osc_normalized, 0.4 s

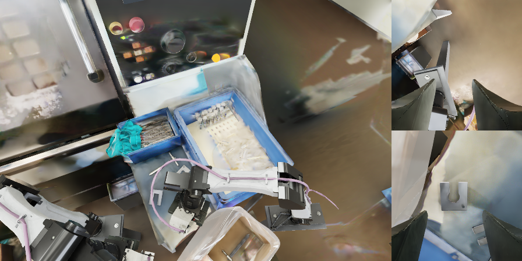R 30 18 189, -46 21 -87, 43 90 -1, 71. L -107 215 334, -13 -38 -92, -97 23 4, 45. Camera -96 4 1068, 46 -2 -89, -6 -100 0

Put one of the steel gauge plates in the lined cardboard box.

[0.000, 0.000, 0.000, 0.000, 0.000, 0.000, -0.64, 0.002, 0.002, -0.001, 0.005, 0.000, -0.002, -0.07]
